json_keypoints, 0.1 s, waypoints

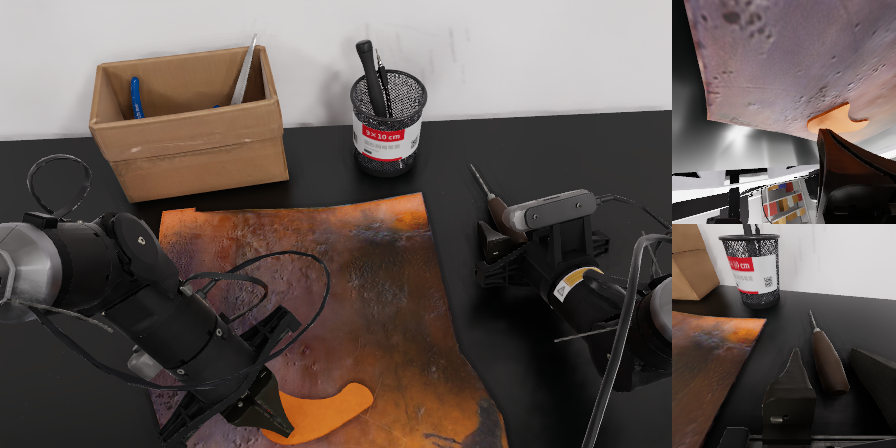R 465 -174 10, 89 23 -39, 25 -97 1, 57. L 243 84 29, -23 -49 -84, 67 -70 23, 0. Camera 40 30 575, 61 -1 -79, -4 -100 -2
{"right": {"points": [357.9, -201.7, 56.4, 455.4, -137.2, 9.4, 474.6, -211.5, 9.9]}, "left": {"points": [270.9, 143.1, 129.6, 250.1, 76.9, 31.2, 236.7, 90.9, 26.6]}}

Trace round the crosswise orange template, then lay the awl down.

{"right": {"points": [360.5, -200.2, 50.9, 459.2, -135.7, 7.0, 478.1, -208.9, 7.0]}, "left": {"points": [269.7, 146.6, 115.2, 249.3, 81.2, 16.2, 236.1, 95.5, 11.5]}}
